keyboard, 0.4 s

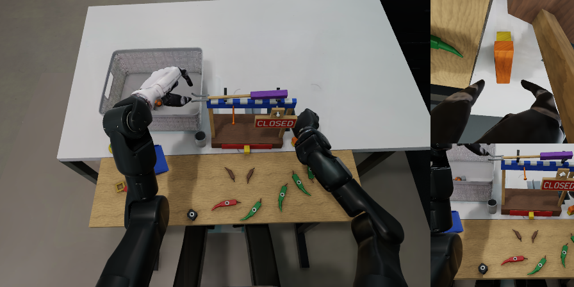R 264 806 440, 46 87 19, -37 0 93, 47, tips 2 83 169, 2 146 186, -10 96 122, -27 101 119, -48 106 117. L -91 571 441, 54 81 21, 6 -28 96, 32, tips -5 100 165, -3 151 173, 7 109 114, 24 112 115, 42 111 114. Camera 862, -4 89 45, 100 4 0

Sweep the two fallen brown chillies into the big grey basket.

R> x2 L> a36 f30 s5 k1 q3 l1 z7 thumb 0 -1 0 index 0 1 0
